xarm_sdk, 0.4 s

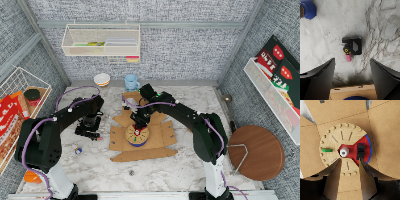R 342 31 120, 0 64 -77, 99 -12 -10, 32. L 324 279 64, 3 38 -93, 100 -6 1, 64. Camera -76 -17 806, 65 -2 -76, -2 -100 1
right.set_servo_cartesian([342.4, 30.6, 119.6, -172.8, -39.3, 78.3])
right.set_gripper_position(322)
left.set_servo_cartesian([324.3, 278.6, 64.2, 179.6, -22.1, 86.7])
left.set_gripper_position(639)

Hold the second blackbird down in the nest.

right.set_servo_cartesian([324.5, 27.3, 112.6, -167.7, -31.8, 79.8])
right.set_gripper_position(323)
